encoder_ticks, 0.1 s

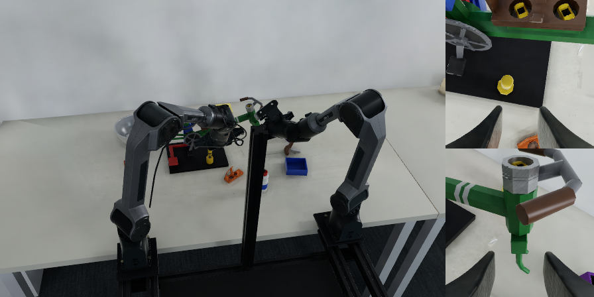R joints 29 89 -32 22 -25 -32, 366 -140 148, 83 26 -50, 42 -87 26, 40. L joints -54 107 -70 35 44 -87, 319 24 121, 50 1 -87, 18 -98 10, 29. Camera -688 184 1000, 74 -13 -66, -16 -99 2
2373,3065,1688,2299,1769,1688,40,1430,3261,1249,2448,2551,1057,29

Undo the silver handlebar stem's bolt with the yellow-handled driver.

2373,3065,1688,2299,1768,1688,40,1424,3287,1221,2474,2604,1024,30
